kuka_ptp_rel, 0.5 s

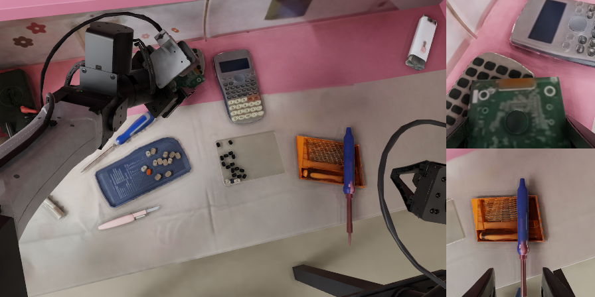R joints 16 53 54 -63 9 35, 215 -278 172, 47 -3 -88, -33 -93 -15, 34. L joints -24 133 90 -2 27 32, 499 6 27, 39 -68 -62, -90 -42 -11, 66. Camera 203 42 582, 24 -16 -96, -21 -97 10

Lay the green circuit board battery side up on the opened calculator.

R: GRIP(35.3)
L: PTP_REL {A1 2.03, A2 7.21, A3 17.82, A4 -17.28, A5 5.64, A6 6.38}
L: GRIP(25.0)
